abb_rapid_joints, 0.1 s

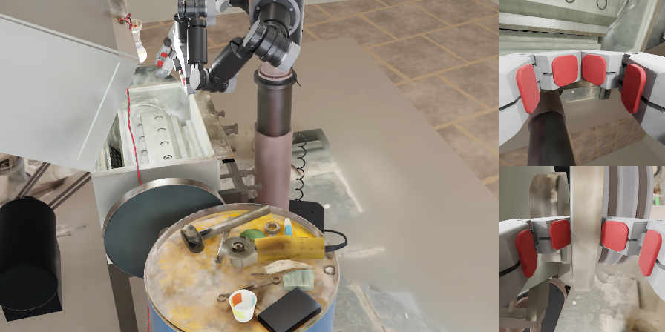R joints -77 79 -146 114 -3 -86 -143, 516 -236 56, 50 19 -84, 34 -94 -1, 15. L joints -124 -108 148 -112 -31 120 -107, 327 58 164, 6 -34 -94, 36 -87 34, 0. Torso joints 206. Base. Head 24 60. Camera -89 2080 1378, 7 -79 -61, -100 -9 0
T_ROB_R: MoveAbsJ [-76.9,79.2,-145.8,113.6,-2.6,-85.7,-143.0], vmax, fine, tool0;
T_ROB_R: g_MoveTo 15.1;
T_ROB_L: MoveAbsJ [-123.9,-108.4,148.5,-112.2,-31.0,120.3,-107.0], vmax, fine, tool0;
T_ROB_L: g_MoveTo 0.0;
Set_torso [206.3];
Set_base [0.0,0.0,0.0];
Set_head [23.9,60.0];

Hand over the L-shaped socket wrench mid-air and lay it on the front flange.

T_ROB_R: MoveAbsJ [-79.0,78.2,-145.8,115.2,-3.8,-85.0,-142.9], vmax, fine, tool0;
T_ROB_R: g_MoveTo 14.6;
